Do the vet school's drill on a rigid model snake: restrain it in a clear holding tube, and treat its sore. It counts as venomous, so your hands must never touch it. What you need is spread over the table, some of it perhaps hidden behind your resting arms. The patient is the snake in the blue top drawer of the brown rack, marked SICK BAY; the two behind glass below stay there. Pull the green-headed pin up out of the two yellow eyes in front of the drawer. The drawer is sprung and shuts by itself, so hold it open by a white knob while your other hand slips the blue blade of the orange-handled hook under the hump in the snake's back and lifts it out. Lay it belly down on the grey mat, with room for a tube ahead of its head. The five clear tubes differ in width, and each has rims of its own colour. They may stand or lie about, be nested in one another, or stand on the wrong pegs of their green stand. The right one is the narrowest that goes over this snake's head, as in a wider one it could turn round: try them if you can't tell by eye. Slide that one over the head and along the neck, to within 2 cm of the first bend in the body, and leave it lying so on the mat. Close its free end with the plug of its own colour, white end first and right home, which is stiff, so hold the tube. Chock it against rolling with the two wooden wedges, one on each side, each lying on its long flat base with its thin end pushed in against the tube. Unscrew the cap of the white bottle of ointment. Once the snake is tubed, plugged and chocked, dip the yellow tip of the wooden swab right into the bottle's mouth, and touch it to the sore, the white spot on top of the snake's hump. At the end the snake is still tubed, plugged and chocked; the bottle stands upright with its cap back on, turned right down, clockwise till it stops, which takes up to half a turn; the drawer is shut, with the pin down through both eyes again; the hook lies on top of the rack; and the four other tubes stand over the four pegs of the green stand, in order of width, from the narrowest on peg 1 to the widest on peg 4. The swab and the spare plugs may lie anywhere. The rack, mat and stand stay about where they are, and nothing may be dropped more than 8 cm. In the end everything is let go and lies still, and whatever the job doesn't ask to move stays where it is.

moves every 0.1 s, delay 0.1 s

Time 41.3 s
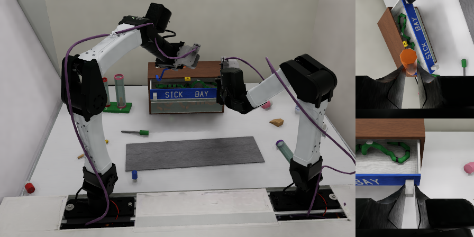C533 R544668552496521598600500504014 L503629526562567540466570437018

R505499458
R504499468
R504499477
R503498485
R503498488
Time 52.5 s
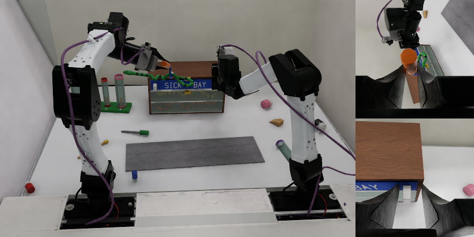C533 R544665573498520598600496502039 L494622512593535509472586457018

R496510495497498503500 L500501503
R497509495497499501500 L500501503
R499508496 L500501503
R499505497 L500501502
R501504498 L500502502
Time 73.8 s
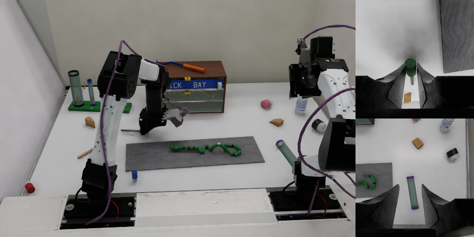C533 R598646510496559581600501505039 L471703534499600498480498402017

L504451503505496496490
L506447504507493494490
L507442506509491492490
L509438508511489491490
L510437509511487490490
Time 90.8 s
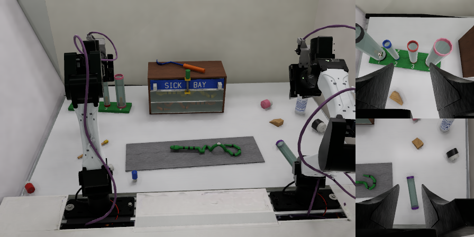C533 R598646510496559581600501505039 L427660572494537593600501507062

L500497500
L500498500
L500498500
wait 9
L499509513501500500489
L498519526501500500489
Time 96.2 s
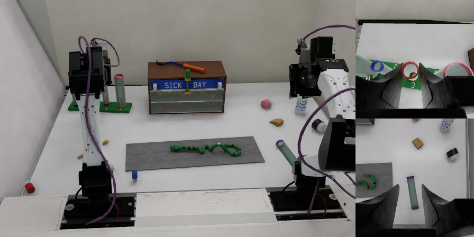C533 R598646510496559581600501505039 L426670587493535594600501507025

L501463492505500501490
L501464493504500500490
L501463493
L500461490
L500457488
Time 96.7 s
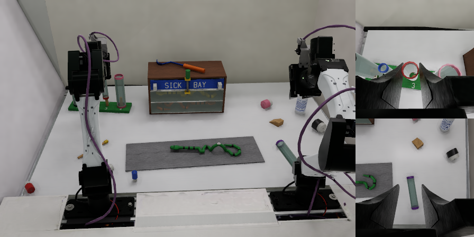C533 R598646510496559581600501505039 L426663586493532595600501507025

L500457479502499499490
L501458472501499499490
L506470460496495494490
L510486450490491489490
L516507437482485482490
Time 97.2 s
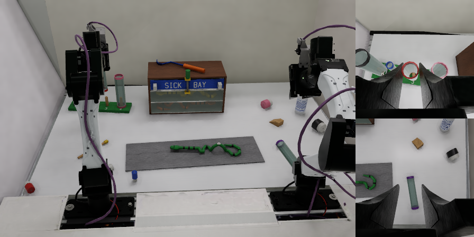C533 R598646510496559581600501505039 L426651580492530595600500508025

L520522430476481477490
L525534424471477472490
L525539419468474469490
L524544418465472468490
L524548418464471467490
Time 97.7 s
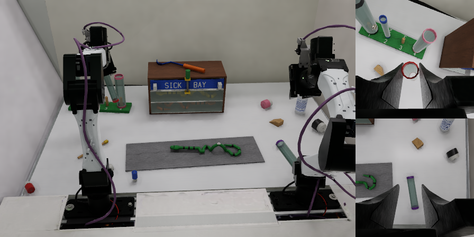C533 R598646510496559581600501505039 L434652561485551585594480528025

L526549419463470467490
L527547421463470468490
L529543423464470468490
L530541425465470467490
L533543428464471466490
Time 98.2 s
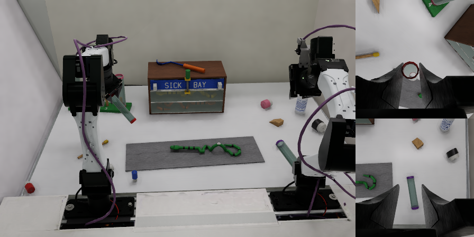C533 R598646510496559581600501505039 L443668537488585552565468569025

L535546429463471465490
L535546436464473466490
L533546443464473467490
L529543453467476471490
L527536460470479473490
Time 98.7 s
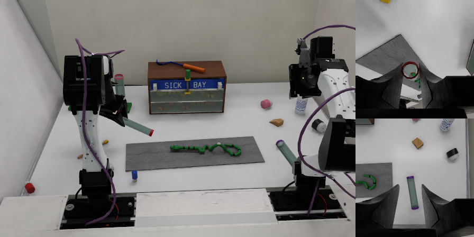C533 R598646510496559581600501505039 L453683520510597520530478593025

L523527467475483478490
L519521471479485480490
L515514476483489485490
L512510478486491487490
L510505481489494491490
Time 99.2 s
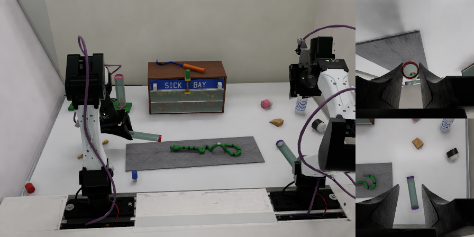C533 R598646510496559581600501505039 L459693514527596504510493599025

L507503481490496492490
L506502481490497494490
L505502481490497494490
L505503481490497495490
L505503481490498495490
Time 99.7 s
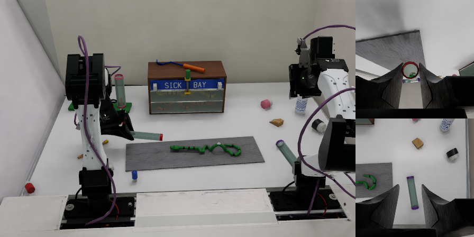C533 R598646510496559581600501505039 L459693514530595504508493599025

L504503481491498495490
L504502483492499496490
L502500487494499498490
L502499493496500499490
L501499497
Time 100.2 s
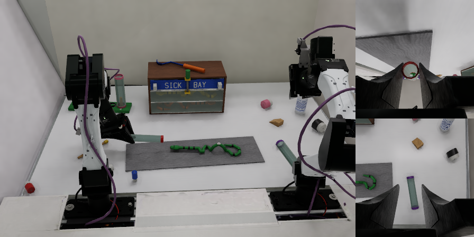C533 R598646510496559581600501505039 L460694510534594498505500600025

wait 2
L500499502
L500499502
L500502502
L500505502
L500507502
L500509502
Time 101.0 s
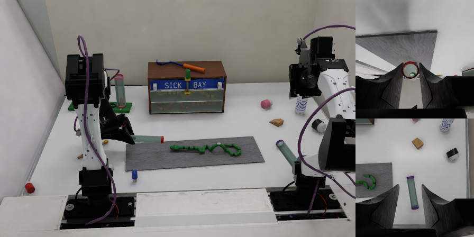C533 R598646510496559581600501505039 L461694509534594496505503600025

L500511502
L500511502
L500512503
L500512504
L500511504
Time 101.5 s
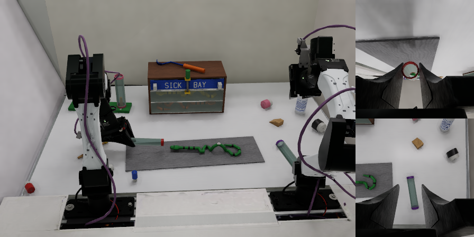C533 R598646510496559581600501505039 L461697508534594495505504600025

L500512503
L500512503
L500511503
L500512503
L500512503
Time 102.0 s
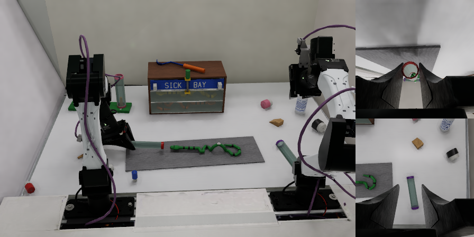C533 R598646510496559581600501505039 L461700508534594495505504600025

L500510503
L500510503
L499509504
L500509503
L500509503
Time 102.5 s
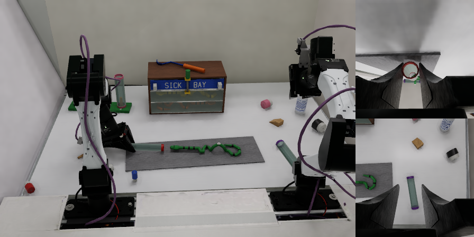C533 R598646510496559581600501505039 L461703508534594495505503600025

L500509503
L499510502
L500500500500500500490
L500500500
hold
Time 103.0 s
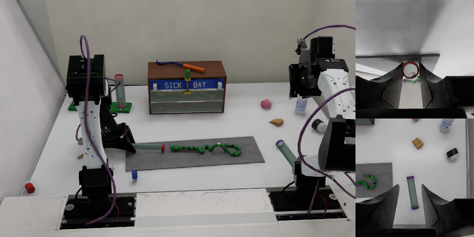C533 R598646510496559581600501505039 L461703509535593496505503600025

hold
L501500502
L502500504501500501490
L503499505
L503499508502500502490
L502499508502500502490
L502499508502500502490
L501499507502501502490
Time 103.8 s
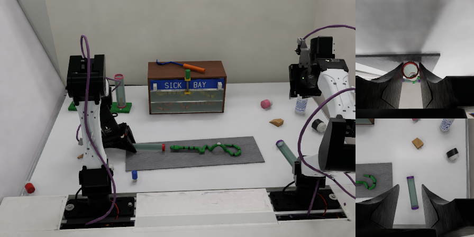C533 R598646510496559581600501505039 L462703509535593495504504600025

L500499507503501502490
L500499507503501502490
L500499507503501502490
L500499507503501502490
L499499507503501502490
L498500505
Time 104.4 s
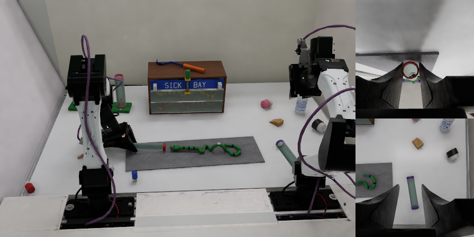C533 R598646510496559581600501505039 L462703509535594496504503600025

L498501503
L499501502
hold
hold
hold
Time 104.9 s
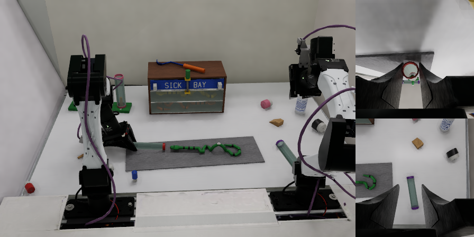C533 R598646510496559581600501505039 L462703511533594497505501600025

L505500499
L510500499
L514500499
L516500498
L516500498
L516500498
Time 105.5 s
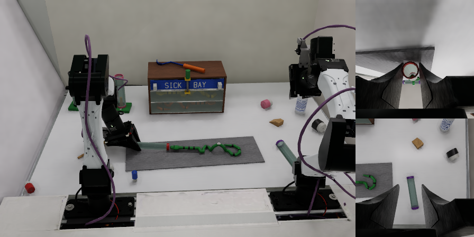C533 R598646510496559581600501505039 L466703511533594497506501600025

L518500497
L519500496
L521500496
L522500495
L523500495499497500490
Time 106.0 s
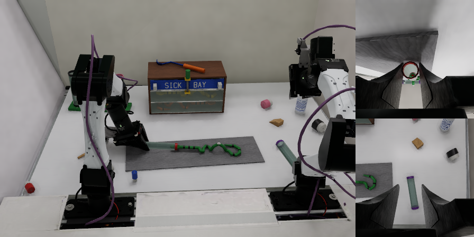C533 R598646510496559581600501505039 L474703511533594497507500600025

L523500495499497500490
L523499495499497500490
L522499495499497500490
L520500496499497500490
L518500497500497500490
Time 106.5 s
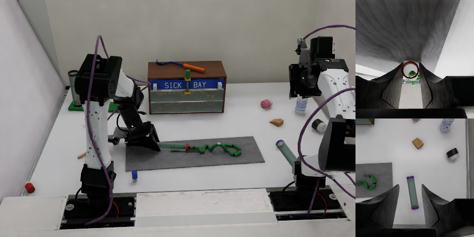C533 R598646510496559581600501505039 L483703510533594497507501600025

L515500498500497500490
L513501499
L507501499
L503501500
hold
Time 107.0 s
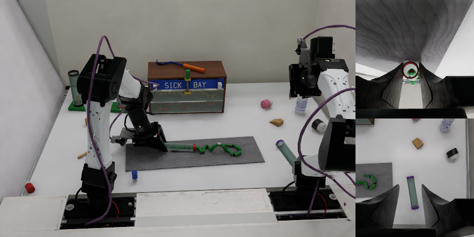C533 R598646510496559581600501505039 L489703510533594497506501600025

hold
hold
L499501499500499500523
L499501498500499500523
L499501498499499500521
L499501497
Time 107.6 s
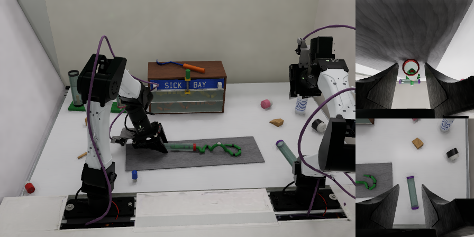C533 R598646510496559581600501505039 L489703510533594498505501600046

L499501496
L499501496
L499501497
L499500498
L499500498
L499500498
L499500498
L499500498
L500500498
L500500497
L500500498
R483508500501491500500 L498492498
R466515500501482501500 L496485498
R445525500501471501511 L495478498
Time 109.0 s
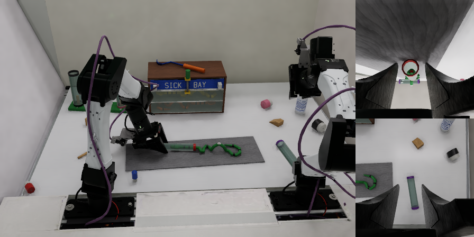C533 R596648510493559580600501507039 L489703510533594497504502600047

R432528501503464502511 L495471501
R425528502505460502513 L495466507503501499500
R421527503506458503506 L495463511505501499500
R419525505507457504509 L492463508506501498500
R417525506508456505506 L489465503506502498500
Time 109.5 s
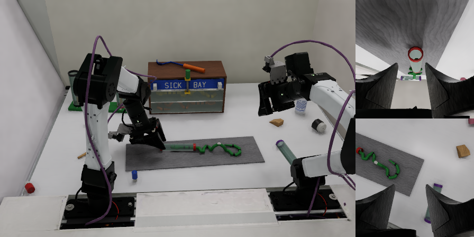C533 R574660508461560570589503546054 L487697508532594494504505600047

R417526505508456505506 L475468493512504495500
R415523504509455506500 L464470485517507493500
R417518503510456508500 L447474471527511493506
R420515503510457509500 L439477463534514495506
R429509502510461509500 L434481459540517501507
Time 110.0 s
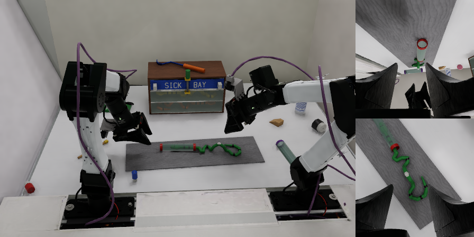C533 R541679508429561534549508587061 L473687501537593509504489599050

R436501504511465510500 L433483461545520507500
R446493504511471511500 L434488459544522517506
R455492502509476510500 L435492456543523525500
R467492499507481508500 L438495455538523533505
R475492498505485506500 L437495454536523540500
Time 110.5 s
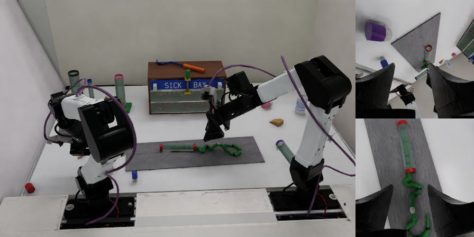C533 R522685510418556510516506599061 L443682485526584548513448584059

R484491498504490505500 L433497453532522548500
R488490498503493505500 L428497452530520556500
R491491497502494504500 L424499451524519563500
R492492497502495504500 L418500450519516570500
R492492497502495503500 L416502450511514572500
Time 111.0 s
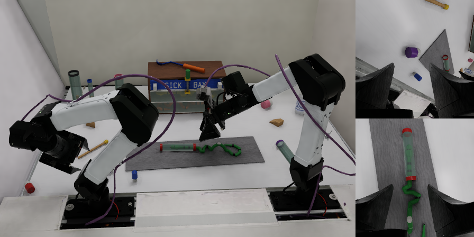C533 R519685510416554506509503600061 L423683470500575566541439568061

R493493497501495503500 L416504452505512574500
R494493498501496503500 L425504459498510568500
R496496498501497502500 L434503469492509560500
R498499498 L447497481491509548500
L454494485492506539500
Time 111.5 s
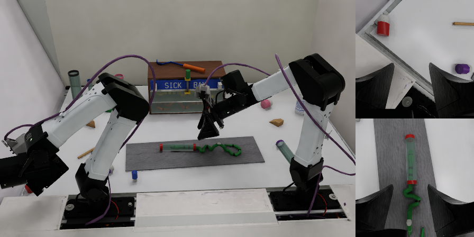C533 R517683509414551504505502600061 L404687456463562569569468565061

L462491487495503530500
L469491491497502523500
L477490495499502517500
L482489497500502514500
L485489498501502511500
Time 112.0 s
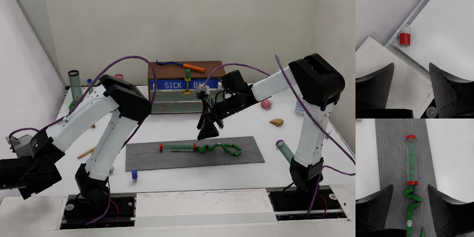C533 R517683509414551503504502600061 L395689452450556566577493564061

L487489499501502510500
L488490500501502509500
L489490500502502508500
L491491500502502507500
L493493500501501505500
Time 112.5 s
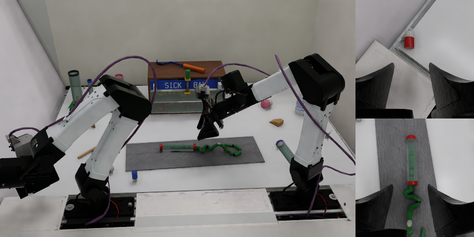C533 R517683509414551503504502600061 L393688452448554566577497563061

L496496500501501503500
L497497500
hold
hold
hold
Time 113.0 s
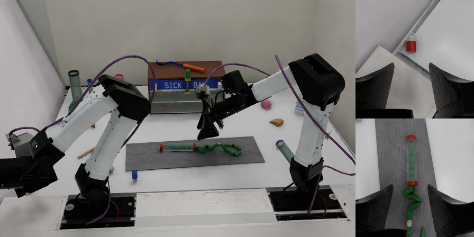C533 R517683509414551503504502600061 L392687452446550568578499562061

hold
hold
hold
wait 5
R494508501500500502494 L498507503496500496492
R487515501499499504494 L495513507493500494492
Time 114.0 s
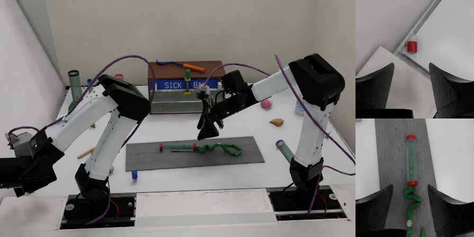C533 R517683509414551503504502600061 L391686452446550568578500562061

R481522500499498506490 L492519508490500492485
R479525497498498507494 L489523506488498491490
R479523495499497508500 L489527503487496490492
R478518496500497508500 L489528501487495490500
R479514497500498507500 L489526500489494493500
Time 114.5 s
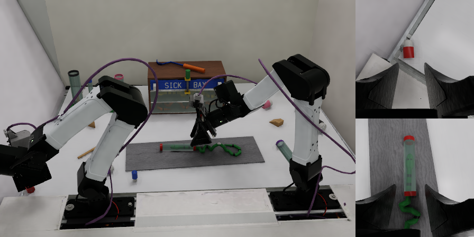C533 R511693510412547502503502600051 L389691457455560566582499557043

R481512497500498506500 L488524499491494495500
R485510497500499505500 L488522500493494498500
R488509498500499503500 L490522501495494499500
R491506498 L493520502496495500500
R493505499 L494518502497495500500
